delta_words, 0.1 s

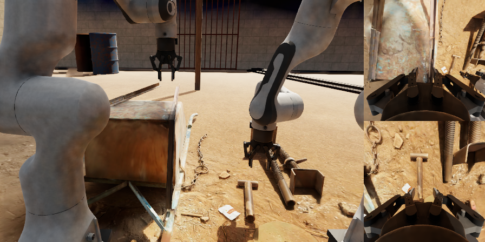R 307 449 856, 0 100 -1, 98 0 -21, 53. L -65 130 1030, 0 100 0, 100 0 -1, 41. Camera 640, 0 30 95, 100 0 0

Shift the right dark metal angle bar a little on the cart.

done
